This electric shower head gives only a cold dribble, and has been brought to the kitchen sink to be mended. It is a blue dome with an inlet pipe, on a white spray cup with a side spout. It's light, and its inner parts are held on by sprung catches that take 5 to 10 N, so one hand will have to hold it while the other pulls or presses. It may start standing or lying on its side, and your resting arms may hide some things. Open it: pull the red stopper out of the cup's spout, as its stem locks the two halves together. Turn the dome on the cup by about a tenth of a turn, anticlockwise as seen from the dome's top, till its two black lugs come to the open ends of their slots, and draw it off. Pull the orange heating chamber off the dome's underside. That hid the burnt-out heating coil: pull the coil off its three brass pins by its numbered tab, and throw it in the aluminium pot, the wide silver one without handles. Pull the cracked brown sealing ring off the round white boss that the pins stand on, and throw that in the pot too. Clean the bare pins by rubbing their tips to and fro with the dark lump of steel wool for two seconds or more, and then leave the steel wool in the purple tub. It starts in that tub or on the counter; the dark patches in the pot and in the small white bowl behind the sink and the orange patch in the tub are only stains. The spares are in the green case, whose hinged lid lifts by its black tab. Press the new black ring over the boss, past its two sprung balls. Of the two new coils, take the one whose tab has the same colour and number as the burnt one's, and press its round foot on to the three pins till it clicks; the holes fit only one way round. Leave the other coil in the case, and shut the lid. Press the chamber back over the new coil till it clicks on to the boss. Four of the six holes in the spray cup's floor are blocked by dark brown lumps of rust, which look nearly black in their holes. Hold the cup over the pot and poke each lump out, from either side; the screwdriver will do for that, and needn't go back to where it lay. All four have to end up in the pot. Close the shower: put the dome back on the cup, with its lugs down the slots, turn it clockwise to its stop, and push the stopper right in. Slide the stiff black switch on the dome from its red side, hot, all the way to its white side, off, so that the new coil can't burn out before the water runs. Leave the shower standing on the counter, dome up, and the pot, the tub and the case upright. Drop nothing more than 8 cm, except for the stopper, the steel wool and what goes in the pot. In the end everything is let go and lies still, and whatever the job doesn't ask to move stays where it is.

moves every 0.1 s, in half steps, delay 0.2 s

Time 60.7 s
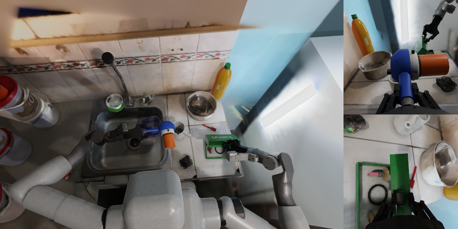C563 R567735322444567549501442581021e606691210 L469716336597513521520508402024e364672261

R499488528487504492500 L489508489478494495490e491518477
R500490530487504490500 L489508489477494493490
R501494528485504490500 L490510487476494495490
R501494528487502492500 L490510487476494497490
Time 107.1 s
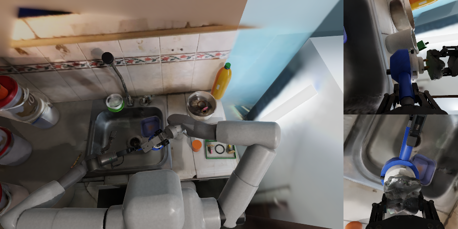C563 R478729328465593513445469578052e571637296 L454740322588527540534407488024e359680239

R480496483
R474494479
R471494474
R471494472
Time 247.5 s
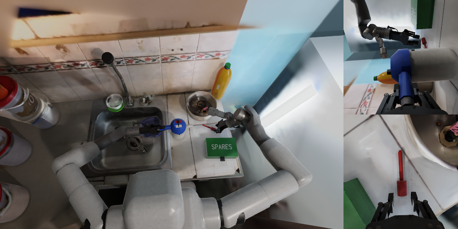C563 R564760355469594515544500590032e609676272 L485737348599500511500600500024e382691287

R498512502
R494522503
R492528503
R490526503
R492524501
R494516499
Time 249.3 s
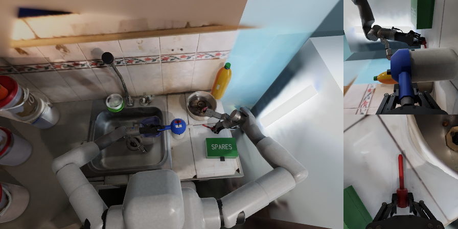C563 R561766356469594515544500590019e608677275 L485737348599500511500600500024e382691287

R500466502
R500478504
R500490504
hold
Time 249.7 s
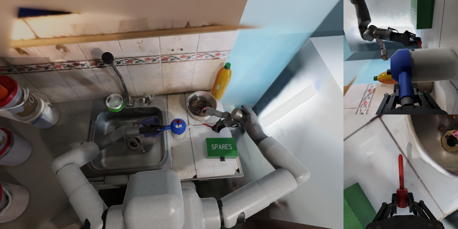C563 R561761356469594515544500590019e608676274 L485737348599500511500600500024e382691287

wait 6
R488494501500492502490e497496508
R453482502501472506490e487480527
R427466503503452508490e472458547
R428450499502440504490e461438556
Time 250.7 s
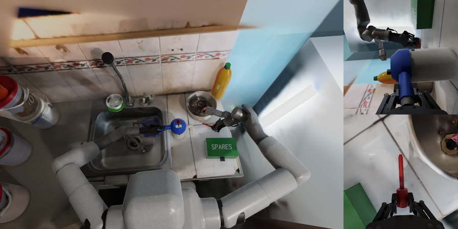C563 R559759356467594513539501592019e607674275 L485737348599500511500600500024e382691287

R458440499502440496490e456424551
R486442498503450490490e457426535
R506458501503468490490e472446519
R506480503502488496490e487476507
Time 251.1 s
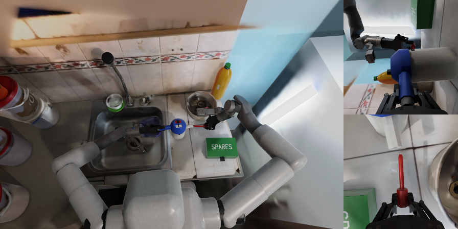C563 R547749354462593499499501600019e601664284 L485737348599500511500600500024e382691287

R504496502
hold
hold
hold
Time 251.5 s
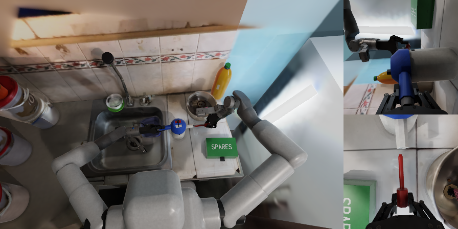C563 R547746354465594497490500600019e598658286 L485737348599500511500600500024e382691287

R495498505498496500490
R491496511498494498490
R479498508
R474500499
R470502494e500510504
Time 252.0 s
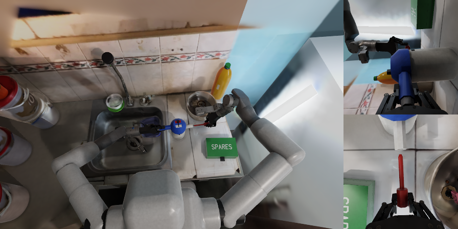C563 R546745356466594496488500599019e596657288 L485737348599500511500600500024e382691287

R470502494e499510506
R474502495
R478502495
R478500495
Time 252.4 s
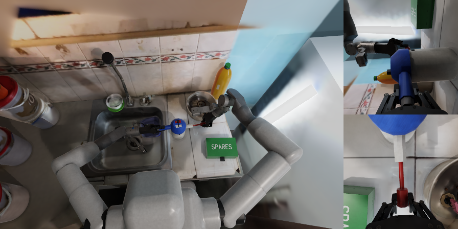C563 R541745355466594496488500599019e595658289 L485737348599500511500600500024e382691287

R478502495
R480502498
R480502496
R484502496
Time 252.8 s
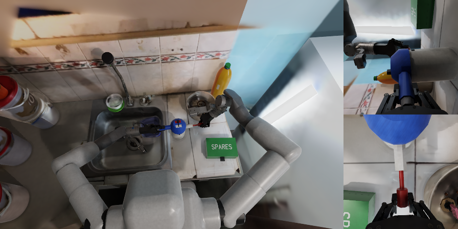C563 R537745355466594496488500599019e594658290 L485737348599500511500600500024e382691287

R486502496
R486500498
R486500498
R488502497
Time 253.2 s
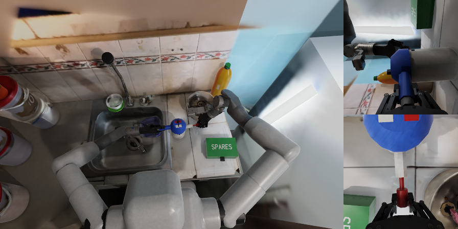C563 R535745355466594496488500599019e594658291 L485737348599500511500600500024e382691287

R488502497
R490502497
R490502499
R490502499
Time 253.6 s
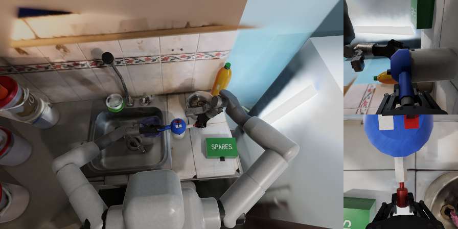C563 R533745354466594496488500599019e593657291 L485737348599500511500600500024e382691287

R490500497
R492500497
R492500499
R490500499
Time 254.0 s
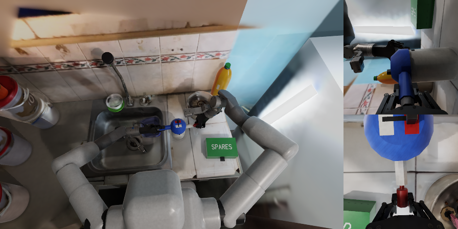C563 R531745354466594495488500599019e592657292 L485737348599500511500600500024e382691287

R490502499
R490502499
R490500499
R494500497
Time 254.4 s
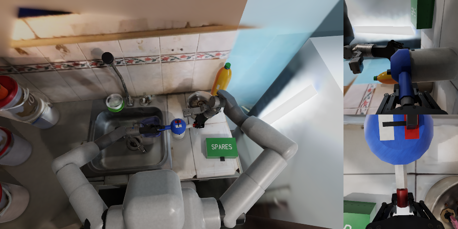C563 R530745354466594495488500599019e592657292 L485737348599500511500600500024e382691287

R496502498
hold
hold
hold
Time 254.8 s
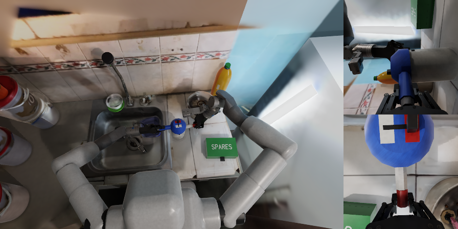C563 R529745354466594495488500599019e592657292 L485737348599500511500600500024e382691287

R498500500500500502514
R498500500500500502513
R498500500500500500511
hold
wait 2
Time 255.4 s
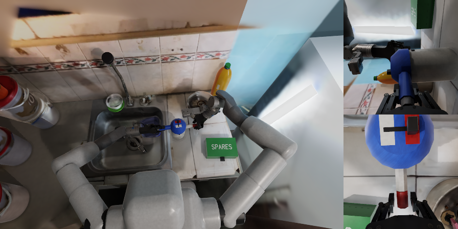C563 R529745354466594495488500599030e592657292 L485737348599500511500600500024e382691287

hold
R504488500
R508478501
R512470503
R512470503
R507480505
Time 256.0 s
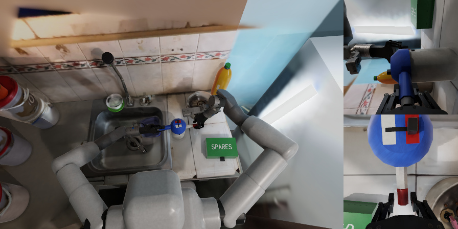C563 R530742353466594495487501599031e592656292 L485737348599500511500600500024e382691287

R504490502
hold
hold
hold
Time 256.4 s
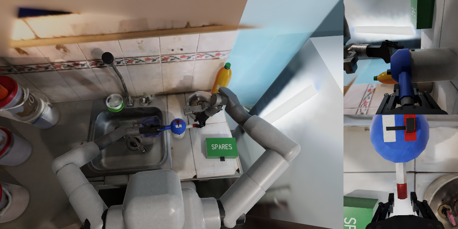C563 R531739354466594495488501599031e592655291 L485737348599500511500600500024e382691287

hold
R469482504501500506500e495500505
R398440508500500520500e479502520
R347406502496498532500e468502532
R368418496497496526500e471502527
R440464497499498512500e486502512
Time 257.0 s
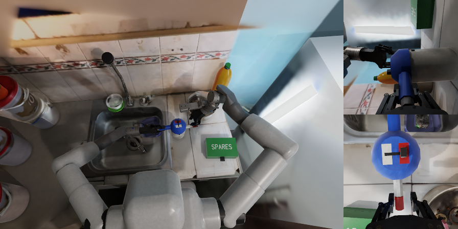C563 R518731355457590495488500599031e591655293 L485737348599500511500600500024e382691287

R486494498
hold
hold
hold
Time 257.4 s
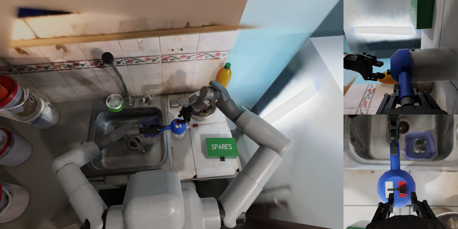C563 R506723354450586493487500599031e587656296 L485737348599500511500600500024e382691287

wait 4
R494512499
R488522499
R485528494
R483528494
R489518495
R495506495500500498468
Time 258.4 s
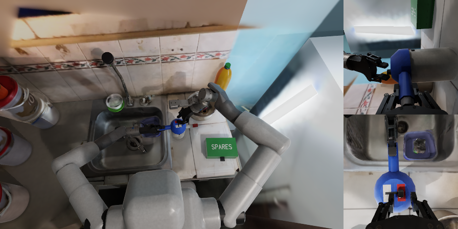C563 R504727354449586494488500599031e587657297 L485737348599500511500600500024e382691287

R497502496500500498468e496490500
R498502498500498500481
R498500500500498500491
R498498500500500500492
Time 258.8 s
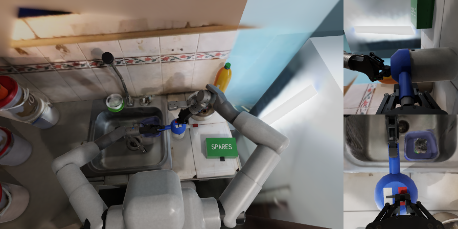C563 R503729354450586494488500599009e586657297 L485737348599500511500600500024e382691287

R498498500500500500491
R499500490
R500500480
R501500472
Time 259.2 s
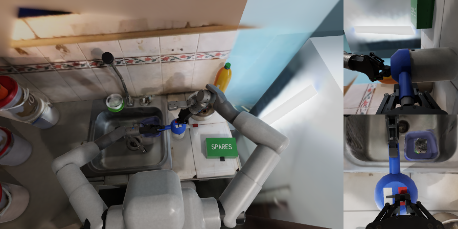C563 R503729354450586494488500599009e587657297 L485737348599500511500600500024e382691287

R501500472
R501500472
R502500470
R500500480
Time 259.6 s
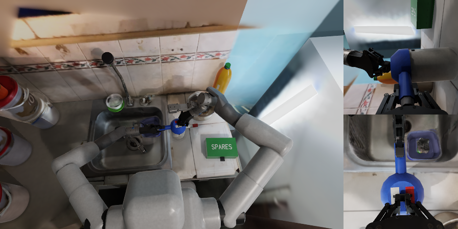C563 R504729350450586494488499599009e589657295 L485737348599500511500600500024e382691287

R499500490
R498500496
R498500496
R500500496500500500518
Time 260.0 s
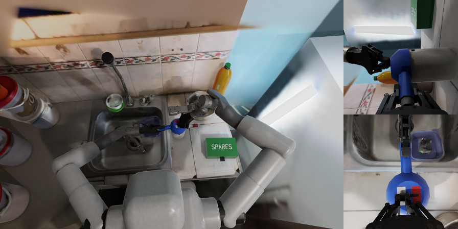C563 R504729347450586494488499599009e591656293 L485737348599500511500600500024e382691287

R500500496500500500518
R498500496500500500514
hold
hold
hold
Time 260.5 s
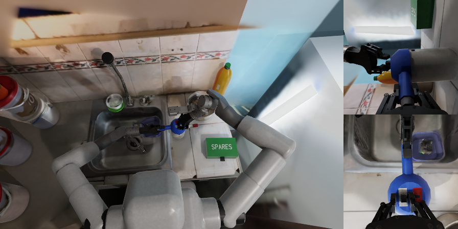C563 R504729347450586494487499599024e591656293 L485737348599500511500600500024e382691287

hold
R508490501
R514480502
R515472506
R513470508e501480490
R513468508e499478490
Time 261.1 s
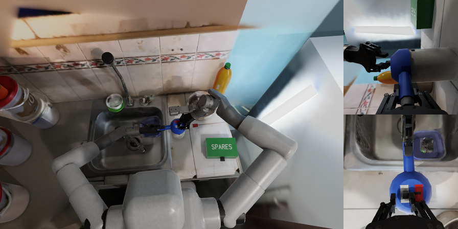C563 R505727346450586493487500599024e591655292 L485737348599500511500600500024e382691287

R515468508
R513468506
R511474505
R505484507
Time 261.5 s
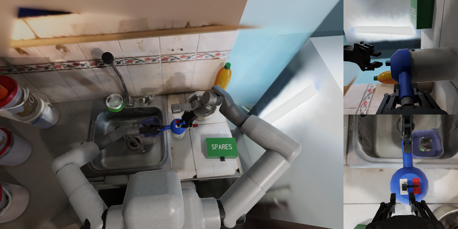C563 R508722346450587493487500599024e592653290 L485737348599500511500600500024e382691287

R501492506
R500496504
R500496502
R500496502
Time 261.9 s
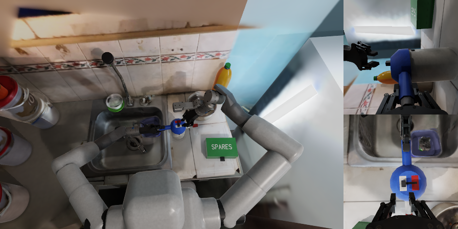C563 R510720347450586494488500599024e592652289 L485737348599500511500600500024e382691287

R500496502
hold
hold
L500500500500500500522
L500500500500500500522
L500500500500500500519
L500500500500500500505
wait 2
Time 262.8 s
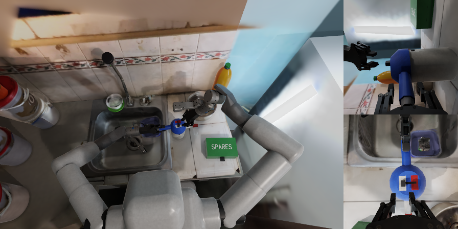C563 R510719347450586494488500599024e593652289 L485738348599500511500600500045e381691286

hold
L488500499
L476500497
L468502496
L468500498
L468500498
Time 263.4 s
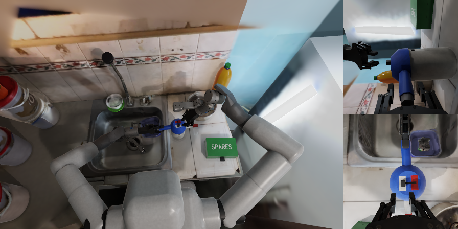C563 R510719347450586494488500599024e593652289 L482738347599500510500600500045e380691285

L468500498
L470502498
L472502499
L478502499
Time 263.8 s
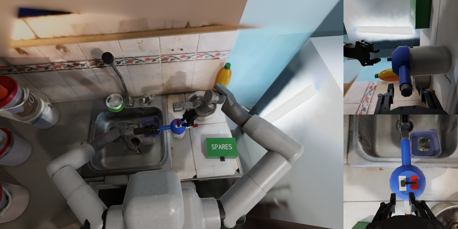C563 R510719347450586494488500599024e593652289 L477737346599500510500600500045e378690283

L482490500
L484478500
L486472498
L486472498
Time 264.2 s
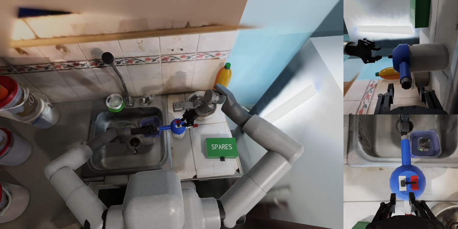C563 R510719347450586494488500599024e593652289 L472736346599500511500600500045e376689282

L486472498
L486472500
L488476501
L492486501
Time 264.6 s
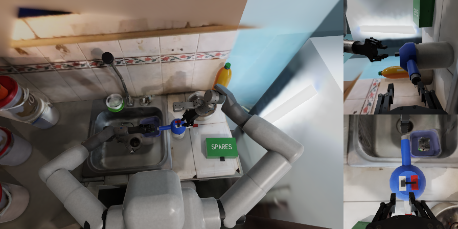C563 R510719347450586494488500599024e593652289 L470731346599501511499600500045e374687279

L498494500
hold
hold
hold
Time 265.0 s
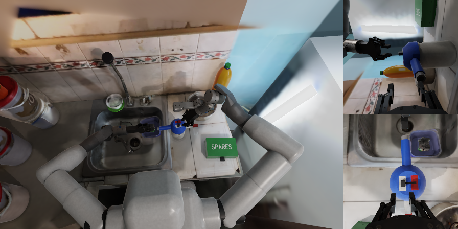C563 R510719347450586494488500599024e593652289 L469729346599501511499600500045e373685278

hold
hold
hold
hold
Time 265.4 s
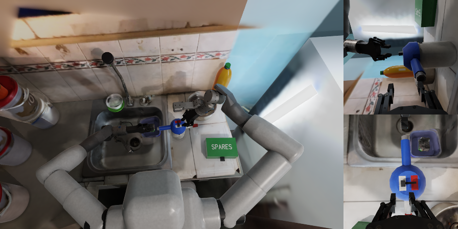C563 R510719347450586494488500599024e593652289 L469729346599501511499600500045e373685278

hold
hold
hold
hold
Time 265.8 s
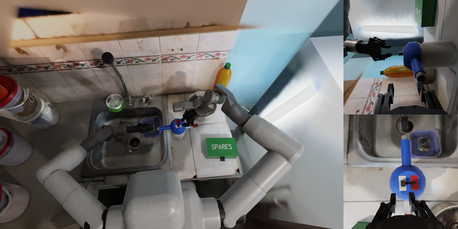C563 R510719347450586494488500599024e593652289 L469729346599501511499600500045e373685278

hold
hold
hold
hold
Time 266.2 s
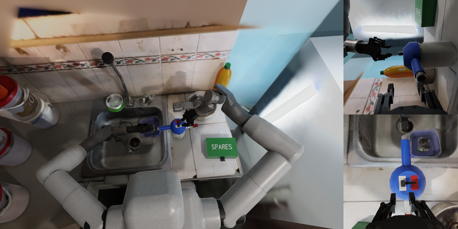C563 R510719347450586494488500599024e593652289 L469729346599501511499600500045e373685278

done
